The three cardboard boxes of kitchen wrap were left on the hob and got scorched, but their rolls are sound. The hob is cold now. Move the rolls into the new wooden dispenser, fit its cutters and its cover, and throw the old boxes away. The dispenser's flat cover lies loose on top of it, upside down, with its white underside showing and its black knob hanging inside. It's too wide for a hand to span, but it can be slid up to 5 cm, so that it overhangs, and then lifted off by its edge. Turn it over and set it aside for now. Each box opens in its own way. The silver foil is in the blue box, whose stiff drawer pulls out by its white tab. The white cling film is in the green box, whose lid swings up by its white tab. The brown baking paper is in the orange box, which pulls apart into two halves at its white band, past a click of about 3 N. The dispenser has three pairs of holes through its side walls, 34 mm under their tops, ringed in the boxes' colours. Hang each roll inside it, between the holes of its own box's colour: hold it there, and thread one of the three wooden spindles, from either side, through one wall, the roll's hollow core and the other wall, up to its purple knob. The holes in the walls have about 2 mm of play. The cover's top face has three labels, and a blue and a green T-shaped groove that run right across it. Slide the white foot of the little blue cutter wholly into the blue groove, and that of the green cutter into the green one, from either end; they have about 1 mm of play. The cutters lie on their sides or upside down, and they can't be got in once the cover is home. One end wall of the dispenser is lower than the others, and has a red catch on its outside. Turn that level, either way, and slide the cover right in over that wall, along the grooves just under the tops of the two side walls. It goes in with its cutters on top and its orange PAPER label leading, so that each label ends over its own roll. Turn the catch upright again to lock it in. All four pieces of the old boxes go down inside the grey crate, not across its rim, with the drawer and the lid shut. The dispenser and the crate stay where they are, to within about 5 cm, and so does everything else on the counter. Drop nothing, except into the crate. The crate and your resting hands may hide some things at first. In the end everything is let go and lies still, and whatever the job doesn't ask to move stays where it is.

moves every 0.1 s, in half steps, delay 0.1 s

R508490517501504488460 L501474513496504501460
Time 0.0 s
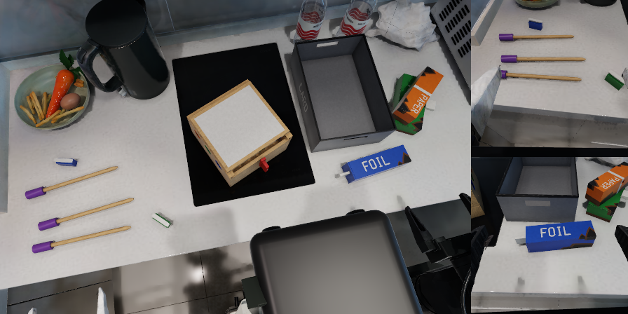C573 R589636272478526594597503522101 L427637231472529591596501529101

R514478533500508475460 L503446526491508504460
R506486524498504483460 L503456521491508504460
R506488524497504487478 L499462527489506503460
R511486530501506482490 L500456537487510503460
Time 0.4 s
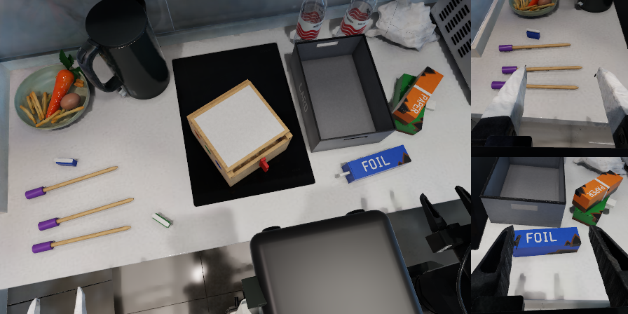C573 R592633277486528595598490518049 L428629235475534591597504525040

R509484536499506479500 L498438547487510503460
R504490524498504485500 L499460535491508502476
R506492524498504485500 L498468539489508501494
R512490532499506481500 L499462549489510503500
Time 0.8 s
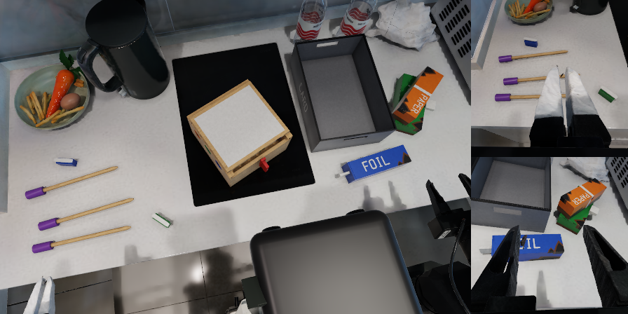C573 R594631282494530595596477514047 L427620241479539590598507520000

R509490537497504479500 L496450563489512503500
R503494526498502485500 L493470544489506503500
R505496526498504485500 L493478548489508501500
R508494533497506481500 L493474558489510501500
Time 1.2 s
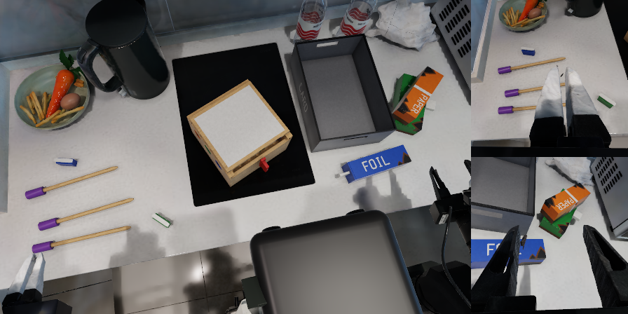C573 R596629288501531595593464511047 L427612251485543589599509512000

R506496539495504478500 L485468571489508503500
R499498529495500486500 L490482551489506501500
R505500528495504486500 L496490555489510501500
R505500535497504481500 L495488565489512501500
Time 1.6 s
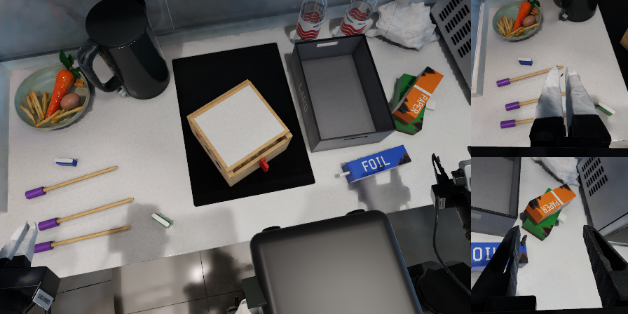C573 R597629294508533594588453509047 L426606261488548587599512507000

R506502539495506478500 L493484579489514501500
R501504527495504486500 L495496557491510502500
R483506526495494488500 L501502558492512500500
R468508533496486484500 L509500567492516500500
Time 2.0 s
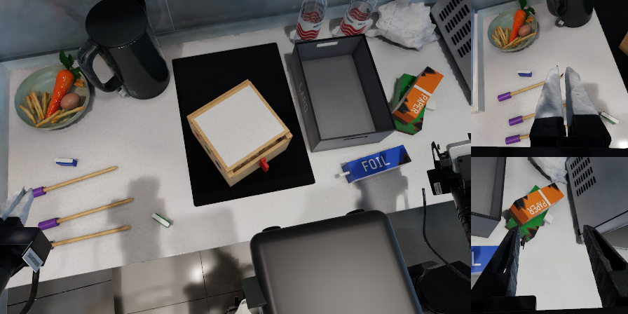C573 R598629300514534593581442509047 L425604272494552585599513499000

R459512539494484484500 L511498582492520500500
R470512525495490488500 L509506558492514498500
R461510521496486491500 L511512559492514498500
R449510521497482489500 L518514565492518500500
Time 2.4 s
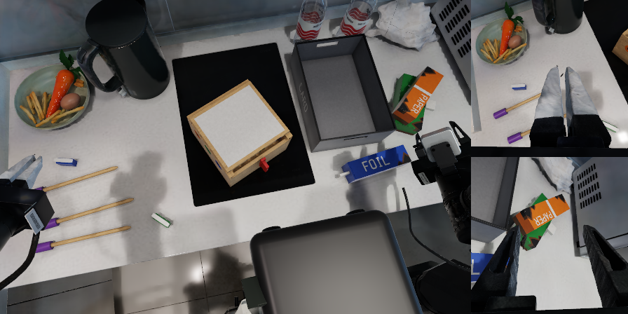C573 R592631306510535593574434517047 L427603284503555584599512489000

R438516525495478488500 L521514578492520500500
R454512517496484493500 L516518556492514498500
R454512510498484493500 L519522555492514498500
R442510509499482489500 L527522561494518500500
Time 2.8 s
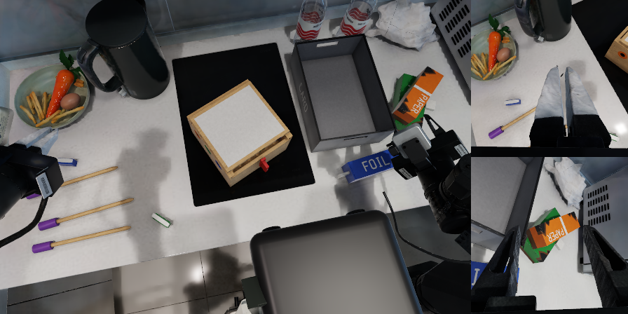C573 R582633310502537593566430526047 L430604295511558581597511478000

R429518510497478489500 L530524574494522498500
R448514507498482493500 L523528554492516498500
R449512499500484492500 L524532550494514500500
R438512492501480490500 L533532554494518500500
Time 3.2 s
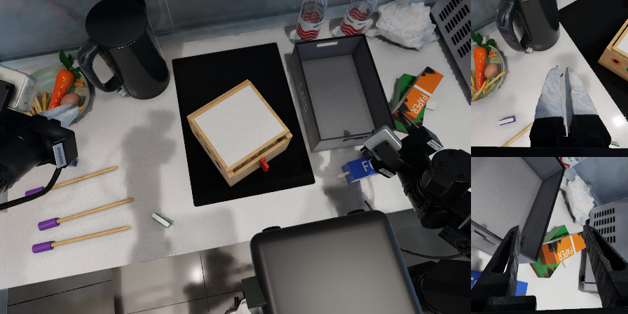C573 R572635311495537593557425533047 L435607306520560578594510468000

R425520488499476489500 L539532564494520498500
R449514490498484491500 L526532548494514498500
R448514486498484491500 L530538543494514498500
R440514484501482490500 L539540548494516498500
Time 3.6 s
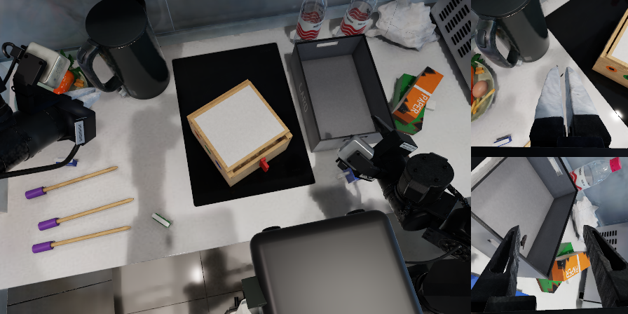C573 R561638309486539591547421540047 L441612316528562574590509458000

R427518480501478488500 L547540556496520499500
R448514484501484490500 L535540540494514498500
R448512484502484492500 L534542536494514498500
R441512480503482488500 L544544539496518499500
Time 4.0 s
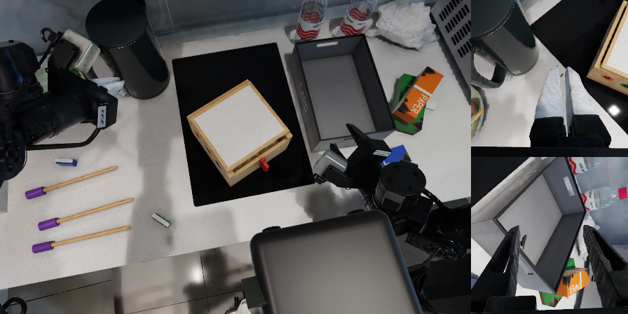C573 R551640306479539590536418544047 L448618324536563569586507449000

R432520476502478486500 L552546545498520499500
R451514483503484490500 L537546531494514498500
R455512484503486490500 L538548527494512498500
R446514477504484486500 L546548531496516499500
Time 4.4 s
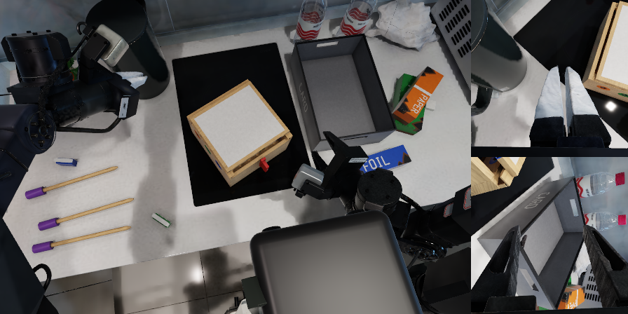C573 R541643303472539588523414546047 L455624330543564564581505441000

R437518473504482486500 L557550534496520499500
R454514479503486490500 L541546525496514499500
R457512482503488488500 L542550520496512499500
R454514479506486485500 L548552521496514499500
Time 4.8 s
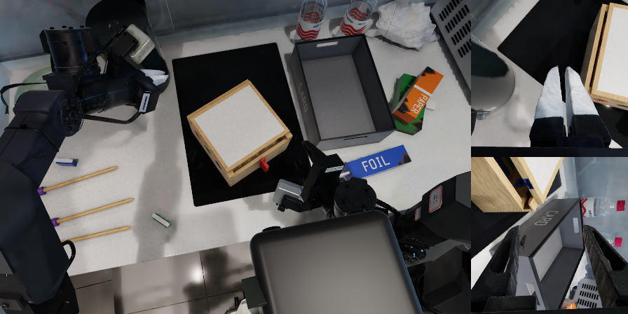C573 R532646299468540586510411545047 L464632335549565559575503434000

R445518475506484485500 L560554524499518498500
R460516479503488490500 L543548518496514499500
R463512482503490488500 L543554511494514498500
R463512484506490485500 L547550510498514499500
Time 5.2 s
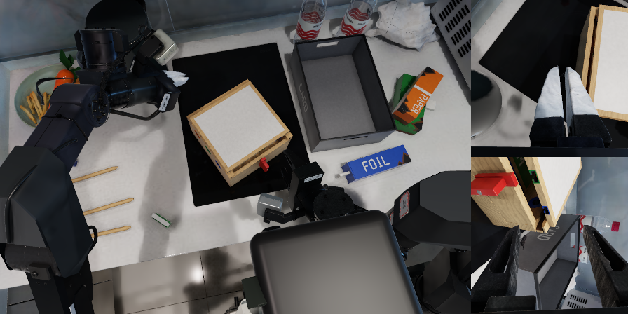C573 R524649296465540584497409542047 L473639339555564553568502427000

R461516481506488485500 L551550510498514499500
R467516483504490486500 L545548508496514499500
R480508489502494494500 L526532505498508499500
R482506491503496495500 L520528503498506499500
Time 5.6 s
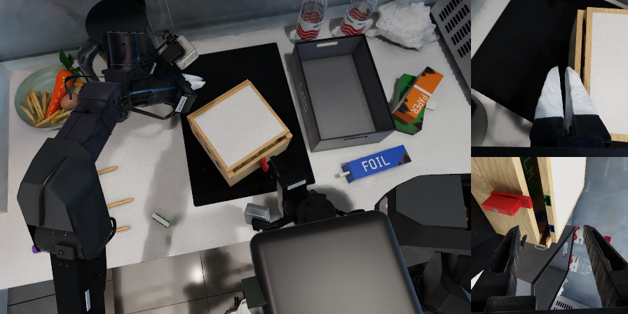C573 R518652294464541583487409539047 L480646340559565548563501422000

R484508491504496493500 L520524501500508500500
R482508489502494492500 L522524502501508498500
R486506492502496494500 L521526499498506499500
R488504493501496496500 L516522500
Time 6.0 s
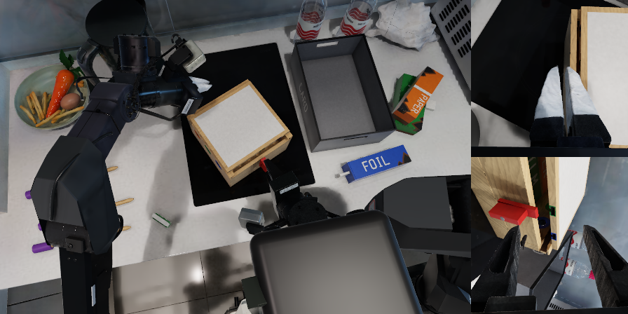C573 R515653293464541583481409537047 L483649340561565546560500420000

R489506493502496494500 L516516502500504500500
R489504493503496495500 L514516502500506500500
R489504493 L514518502
R489504493501498498500 L513518499
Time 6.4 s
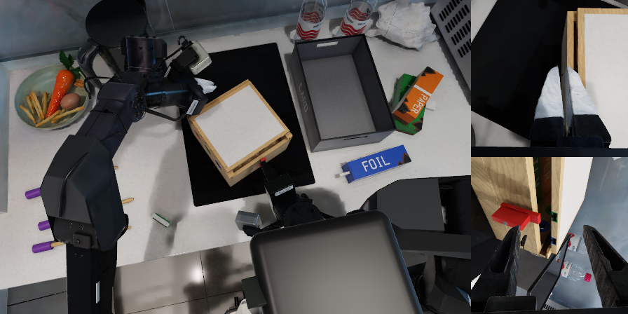C573 R514654292464541583477409535047 L486650341562565545559501419000

R493502494 L509512498
R497500497 L504506501
R499500498 L502506501
L502508501
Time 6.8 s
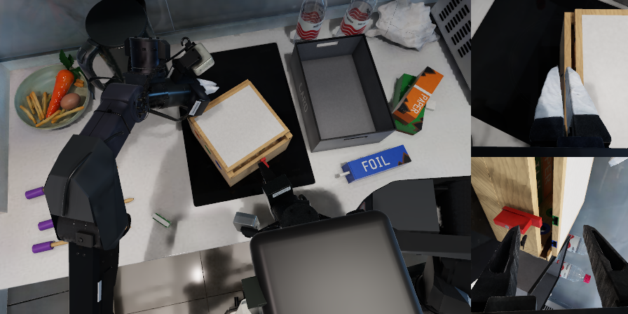C573 R513654292463541583477409535047 L487651340562564545558501419000

R497500497 L502508499
L502506499
hold
hold
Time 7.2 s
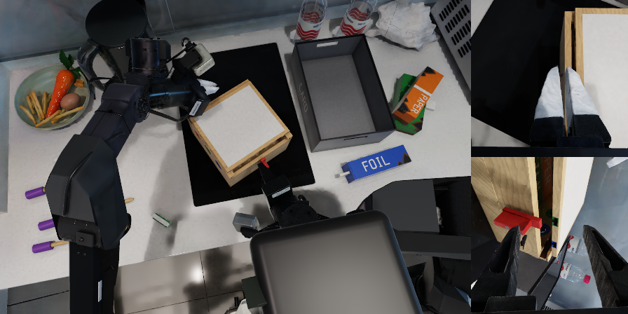C573 R513654291463541583477409535047 L487651341562564545558501419000

hold
L502518499498502499500
L502532499
L503538497
L504536493
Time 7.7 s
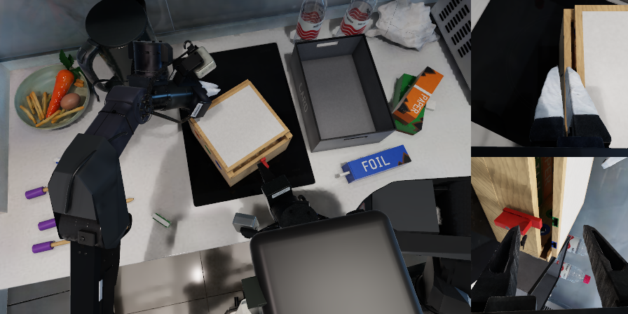C573 R513654291463541583476409535047 L488656340562564544557500418000

L508518486
L512504478
L521492468
L526492464
